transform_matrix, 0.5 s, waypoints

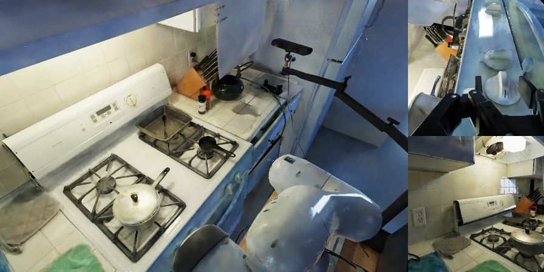R 241 263 -55, 42 -91 -1, -21 -8 -97, 50. Camera 31 409 780, 46 -57 -68, -78 -63 0
matrix: -0.885 -0.207 0.418 0.241 -0.410 -0.081 -0.908 0.263 0.222 -0.975 -0.013 -0.055; gripper: 0.050

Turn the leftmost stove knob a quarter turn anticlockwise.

matrix: -0.890 -0.226 0.396 0.230 -0.393 -0.060 -0.918 0.264 0.232 -0.972 -0.035 -0.064; gripper: 0.049
